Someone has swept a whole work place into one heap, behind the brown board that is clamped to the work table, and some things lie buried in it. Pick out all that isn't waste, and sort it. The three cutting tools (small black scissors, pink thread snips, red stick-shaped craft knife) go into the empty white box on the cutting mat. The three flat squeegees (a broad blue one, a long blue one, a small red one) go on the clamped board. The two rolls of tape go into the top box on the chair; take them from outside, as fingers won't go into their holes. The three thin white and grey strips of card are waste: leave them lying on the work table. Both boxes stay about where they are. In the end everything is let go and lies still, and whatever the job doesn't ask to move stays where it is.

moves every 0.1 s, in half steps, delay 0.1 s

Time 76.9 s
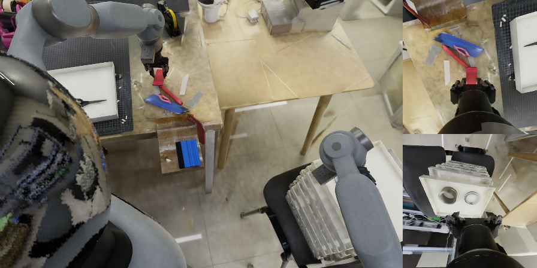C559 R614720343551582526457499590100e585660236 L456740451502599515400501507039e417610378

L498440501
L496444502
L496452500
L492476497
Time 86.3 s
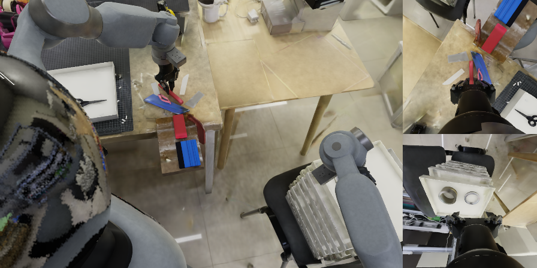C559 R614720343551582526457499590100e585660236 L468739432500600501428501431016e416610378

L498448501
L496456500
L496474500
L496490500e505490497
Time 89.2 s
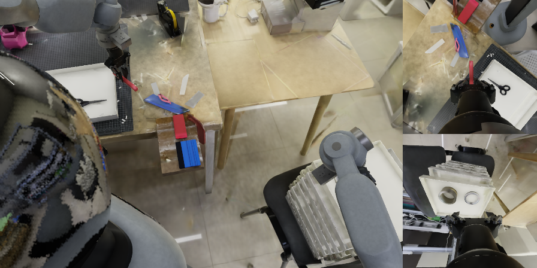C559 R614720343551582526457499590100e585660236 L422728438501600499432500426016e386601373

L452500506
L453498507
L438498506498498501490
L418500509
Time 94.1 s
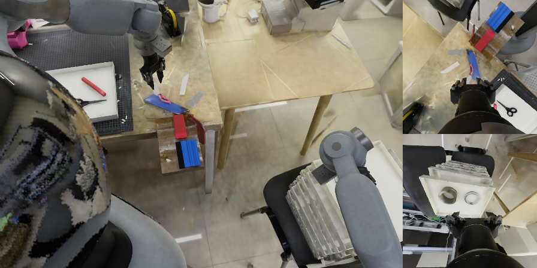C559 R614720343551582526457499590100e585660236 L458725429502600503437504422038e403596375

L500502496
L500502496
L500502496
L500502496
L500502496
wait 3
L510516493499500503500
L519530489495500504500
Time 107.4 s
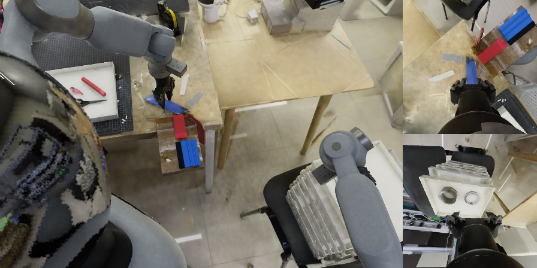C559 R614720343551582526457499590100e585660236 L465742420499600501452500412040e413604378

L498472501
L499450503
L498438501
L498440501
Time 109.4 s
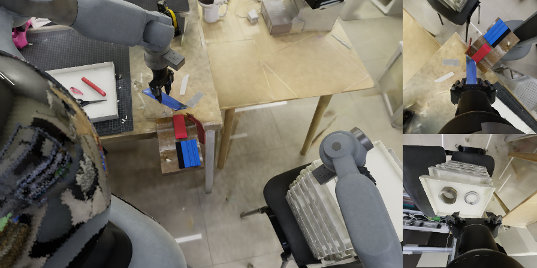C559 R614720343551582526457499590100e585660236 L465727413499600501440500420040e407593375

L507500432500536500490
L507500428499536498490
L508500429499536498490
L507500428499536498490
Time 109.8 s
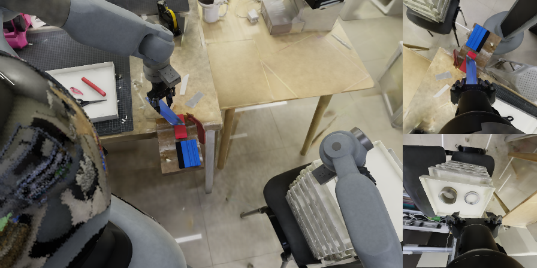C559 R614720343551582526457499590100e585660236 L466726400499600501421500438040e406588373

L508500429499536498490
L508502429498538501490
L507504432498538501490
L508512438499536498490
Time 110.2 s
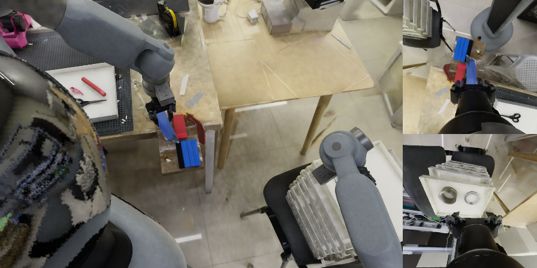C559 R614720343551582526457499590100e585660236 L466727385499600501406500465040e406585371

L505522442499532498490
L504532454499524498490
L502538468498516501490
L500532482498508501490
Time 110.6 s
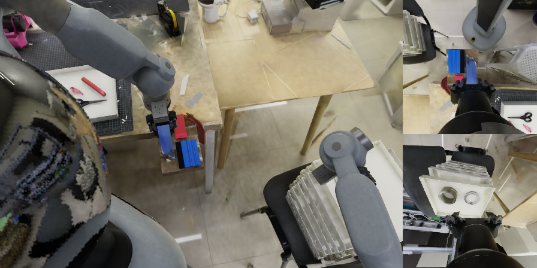C559 R614720343551582526457499590100e585660236 L467731377500600501402500481040e409585371

L504524494
L504512500499500498514
L504506500500500500510
L504502500499500498508
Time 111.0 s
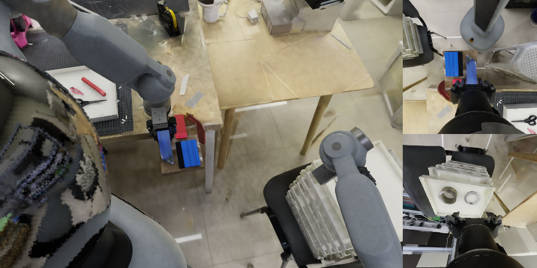C559 R614720343551582526457499590100e585660236 L467735375499600501401500483044e411587372

L504502498
L504502498
L504502500
hold
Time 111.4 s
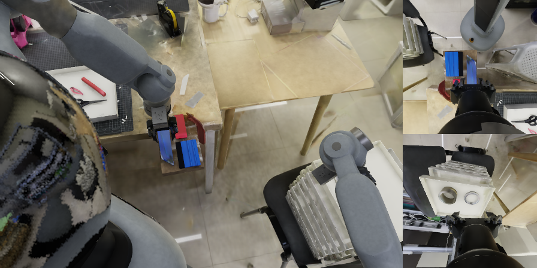C559 R614720343551582526457499590100e585660236 L467735375500600500401500483049e410587372

L502478499
L502452499
L500420500
L501404497
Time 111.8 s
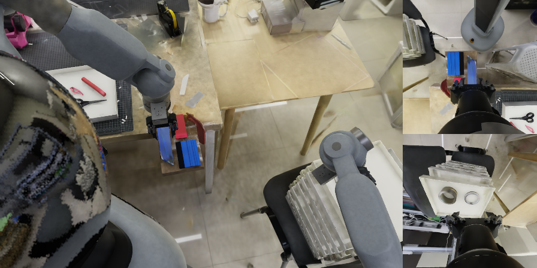C559 R614720343551582526457499590100e585660236 L467728376500600500402500483049e408583370

L504414498e474446468
L502434499e481458474
L496466500
L497490499
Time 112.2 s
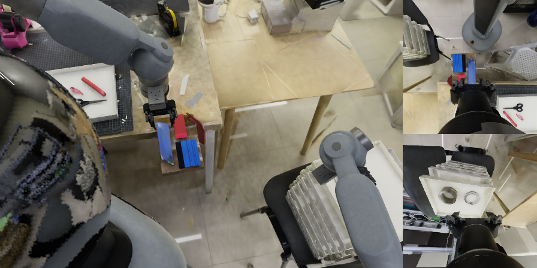C559 R614720343551582526457499590100e585660236 L468713376501600500401501483049e403574365

L496498497
L496498497
L496498497
L496498497
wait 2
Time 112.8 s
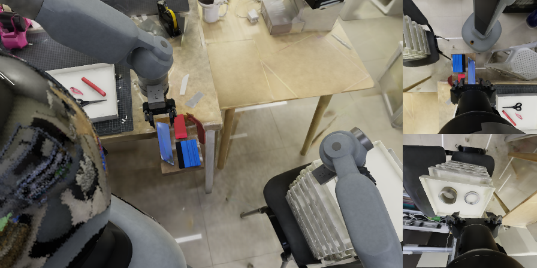C559 R614720343551582526457499590100e585660236 L467712375500600500401500483049e402573365

hold
hold
hold
hold
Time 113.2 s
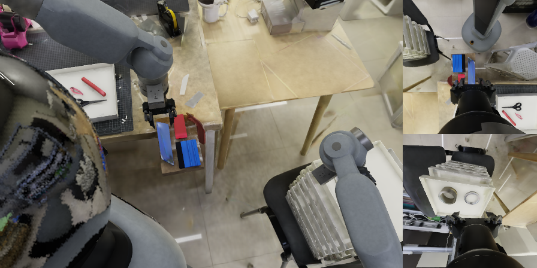C559 R614720343551582526457499590100e585660236 L467712375500600500401500483049e402573365

hold
hold
hold
hold
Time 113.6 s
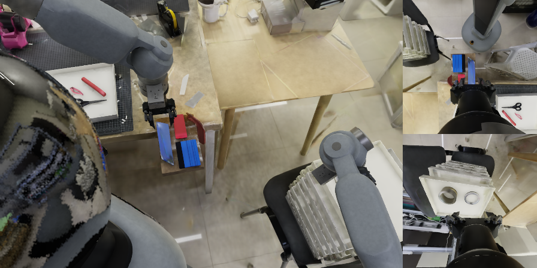C559 R614720343551582526457499590100e585660236 L467712375500600500401500483049e402573365

hold
hold
hold
hold
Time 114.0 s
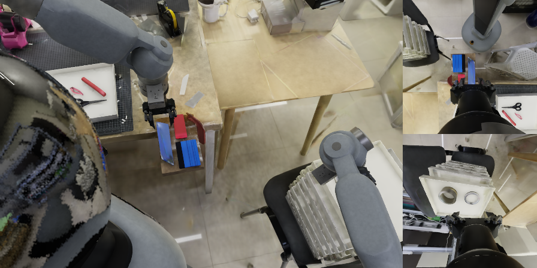C559 R614720343551582526457499590100e585660236 L467712375500600500401500483049e402573365

done
